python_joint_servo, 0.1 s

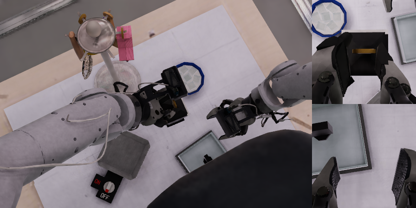R joints -9 -34 -48 -87 -55 -20 -27, 260 -187 90, -2 77 -64, 100 0 -3, 61. L joints -16 -83 51 -88 4 -15 7, 351 -90 226, -6 -70 -71, -100 6 2, 23. Camera 195 35 1134, 19 -10 -98, -45 -89 0
right.servo_j([-0.164, -0.598, -0.842, -1.513, -0.960, -0.354, -0.479])
right.gripper.move(0.061)
left.servo_j([-0.281, -1.450, 0.883, -1.530, 0.074, -0.266, 0.128])
left.gripper.move(0.023)

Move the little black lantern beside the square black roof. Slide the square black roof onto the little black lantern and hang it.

right.servo_j([-0.103, -0.512, -0.850, -1.685, -1.014, -0.354, -0.308])
right.gripper.move(0.060)
left.servo_j([-0.372, -1.356, 0.881, -1.651, 0.015, -0.232, 0.093])
left.gripper.move(0.009)
